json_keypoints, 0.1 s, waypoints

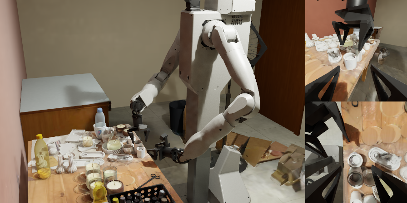R 474 158 95, 0 34 -94, 100 3 1, 77. L 413 214 65, 57 -82 -11, -82 -57 0, 79. Base. Camera 915 1784 958, -29 -89 -34, -95 30 0
{"right": {"points": [474.3, 117.6, 207.5, 425.8, 156.6, 94.1, 522.5, 159.3, 94.9]}, "left": {"points": [344.8, 311.8, 77.9, 372.5, 185.8, 64.3, 453.4, 242.0, 64.8]}, "base": [0.0, 0.0, 0.000]}

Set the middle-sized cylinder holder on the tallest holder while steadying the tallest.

{"right": {"points": [474.6, 118.5, 207.5, 425.6, 157.9, 94.5, 522.1, 160.6, 94.8]}, "left": {"points": [343.1, 311.7, 76.2, 370.8, 185.7, 62.9, 451.7, 241.9, 63.8]}, "base": [-0.2, 0.0, 0.000]}
